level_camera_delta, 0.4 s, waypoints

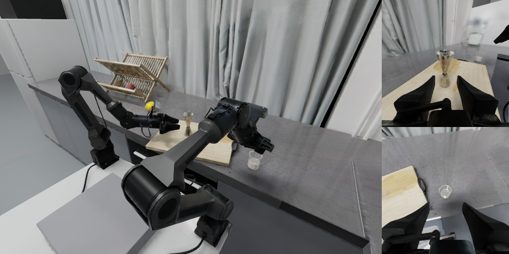R 201 352 473, 46 77 44, 69 1 -73, 74. L -66 413 717, 97 17 15, 15 0 -99, 47. Camera 499, 0 51 86, 100 0 0

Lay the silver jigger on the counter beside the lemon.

R500500500500500500501 L549514510501500499499
